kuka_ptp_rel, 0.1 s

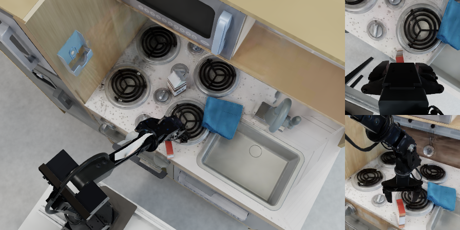R joints -13 2 38 6 44 -51, 253 -57 101, 7 3 -100, 54 -84 1, 56. Camera 85 -168 1007, 24 15 -96, 52 -85 0

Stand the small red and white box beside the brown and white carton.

PTP_REL {A1 -0.73, A2 0.80, A3 0.87, A4 1.95, A5 -2.44, A6 -4.61}
